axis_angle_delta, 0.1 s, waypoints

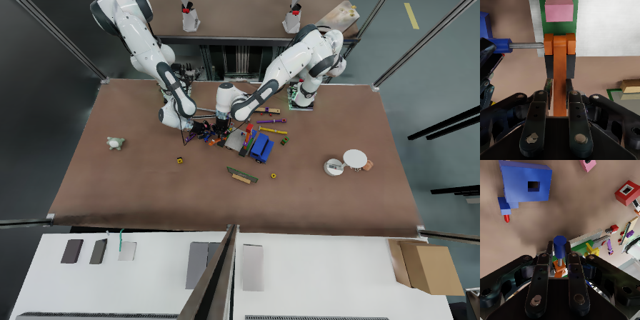R 362 -185 99, -14 61 -78, -81 37 44, 17. L 424 -111 140, 36 -16 -92, 43 90 0, 16. Camera 877 25 1053, -31 0 -95, -2 100 0

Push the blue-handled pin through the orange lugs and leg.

right position: 0.1 0.1 -0.3; rotation: 0.64 0.00 -0.77 0.2; gripper: 0.0
left position: 0.0 0.0 0.0; rotation: 0.43 -0.05 0.90 0.2; gripper: 0.0
